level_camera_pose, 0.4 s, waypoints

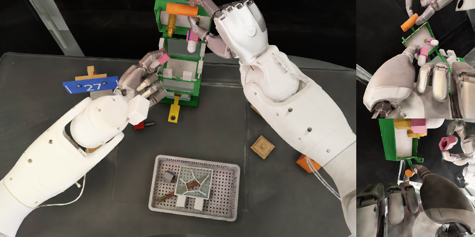R 29 571 414, -71 30 64, -7 87 -49, 19, tips -46 -79 197, -44 -106 196, -25 -77 96, -5 -80 91, 13 -87 82. L -36 662 358, 70 -27 66, 22 96 15, 26, tips -45 78 195, -44 113 195, -25 77 98, -4 79 93, 14 85 83. Camera 950, 0 95 30, 100 0 0
R507643354429530564493587451019t500500500i500500500m500500500r500500500l500500500 L491665339570473566522596515026t500500500i500500500m500500500r500500500l500500500

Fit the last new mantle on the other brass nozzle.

R507643354430530564493587451000 L493666342551472581559580490011
